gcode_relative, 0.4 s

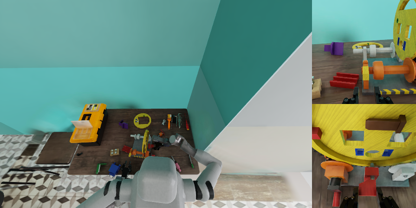R 352 35 93, 7 71 -70, 99 -11 0, 31. L 214 258 77, 99 -13 0, -13 -99 0, 27. Camera -48 -1 1192, 64 1 -77, 0 -100 -1

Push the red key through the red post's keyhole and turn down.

T1 G91 G1 X0.8 Y4.3 Z-0.1 A0.0 B0.0 C0.0 S0.0
T2 G91 G1 X0.0 Y0.0 Z0.0 A0.0 B0.0 C0.0 S27.8
